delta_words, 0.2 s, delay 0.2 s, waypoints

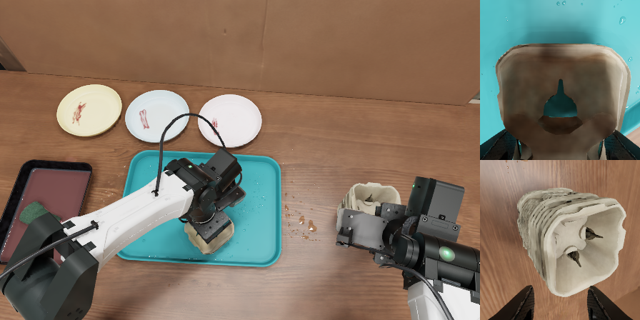R 283 632 199, 14 88 46, 13 -48 87, 37. L -61 768 248, 5 100 4, 67 0 -74, 59. Camera 847, 2 88 47, 100 -2 0

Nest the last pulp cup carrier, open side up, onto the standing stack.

R left 60 up 30 away 10 tipaway 8 tipleft 21 open 1 L up 60 near 10 tipaway 9 cw 5 tipright 18 close 41
